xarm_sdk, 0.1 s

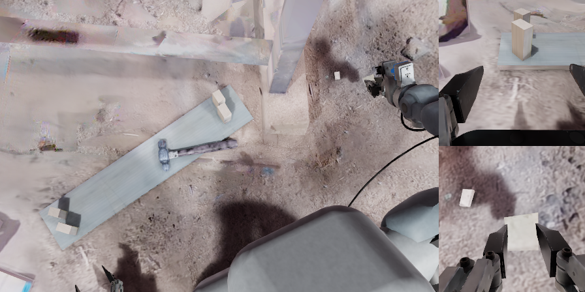R 392 -575 61, 53 -10 -84, -17 -99 1, 30. L 210 404 133, 91 18 -37, 19 -98 0, 83. Camera 113 70 1455, 20 -9 -97, -43 -91 0
right.set_servo_cartesian([392.1, -575.0, 60.9, 179.6, -32.5, -9.5])
right.set_gripper_position(248)
left.set_servo_cartesian([210.2, 403.8, 132.6, 180.0, -68.0, 11.1])
left.set_gripper_position(695)

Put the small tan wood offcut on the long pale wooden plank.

right.set_servo_cartesian([390.5, -569.7, 59.8, 180.2, -32.2, -9.6])
right.set_gripper_position(0)
left.set_servo_cartesian([210.3, 404.0, 132.7, 180.0, -68.1, 11.3])
left.set_gripper_position(693)
